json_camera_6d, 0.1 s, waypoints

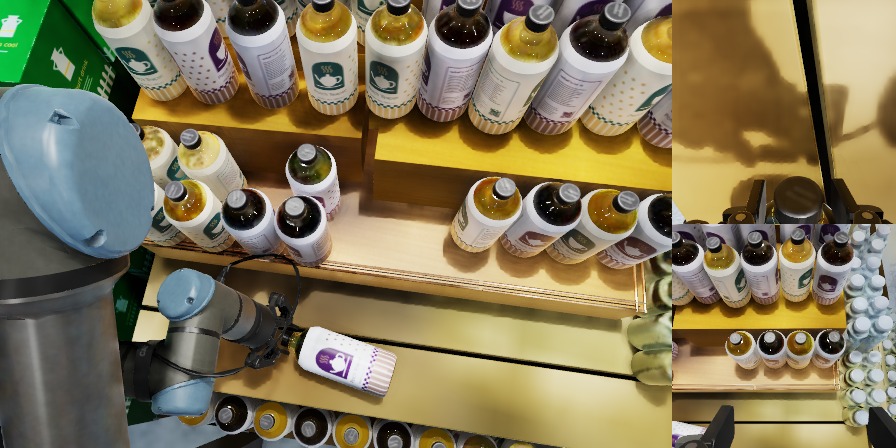R 345 16 236, 11 -17 98, 99 13 -9, 88. L -95 225 896, 38 40 83, 32 -90 28, 46. Camera 953, -6 -32 -95
{"right": {"position": [0.345, 0.016, 0.236], "rotation": [0.112, -0.976, -0.185, 0.987, 0.131, -0.092], "gripper": 0.088}, "left": {"position": [-0.095, 0.225, 0.896], "rotation": [-0.866, -0.161, 0.473, 0.323, -0.903, 0.284], "gripper": 0.046}}

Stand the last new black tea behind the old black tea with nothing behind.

{"right": {"position": [0.345, 0.016, 0.236], "rotation": [0.112, -0.976, -0.185, 0.987, 0.131, -0.092], "gripper": 0.088}, "left": {"position": [-0.091, 0.230, 0.905], "rotation": [-0.864, -0.164, 0.477, 0.329, -0.900, 0.285], "gripper": 0.006}}
